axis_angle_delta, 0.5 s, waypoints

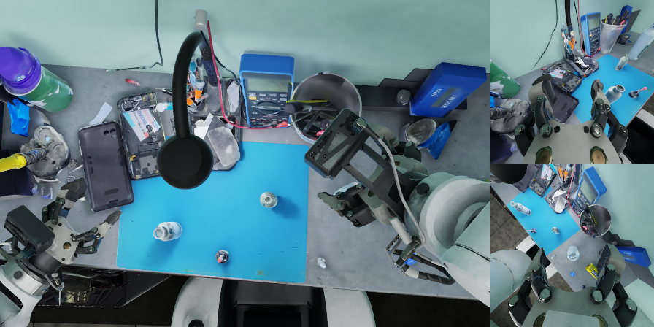R 352 -97 289, 37 44 -82, 77 -64 0, 99. L 313 289 137, 76 -62 -17, -63 -77 -1, 69. Camera 290 1 890, 11 6 -99, 1 -100 -6

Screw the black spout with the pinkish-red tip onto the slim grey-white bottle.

right position: -2.8 4.0 -2.8; rotation: -0.37 0.25 0.89 13.9; gripper: 8.0
left position: -3.9 -1.7 -4.5; rotation: -0.24 -0.15 -0.96 13.3; gripper: 6.2
